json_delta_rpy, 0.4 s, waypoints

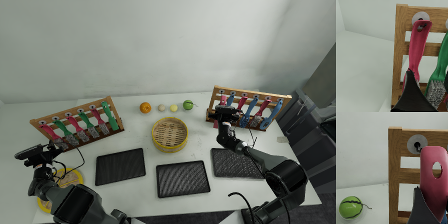R 475 -225 250, 97 -21 -14, -21 -98 2, 28. L 312 620 251, 89 40 -21, 41 -91 0, 39. Camera -71 74 926, 62 -2 -79, -6 -100 -2

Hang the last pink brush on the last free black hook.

{"right": {"position": {"x": -0.7, "y": -0.8, "z": 16.1}, "rotation": {"roll": 0.6, "pitch": -2.4, "yaw": -0.8}, "grip": 0.12}, "left": {"position": {"x": -2.4, "y": -1.8, "z": -2.7}, "rotation": {"roll": -0.6, "pitch": 0.0, "yaw": 0.2}}}
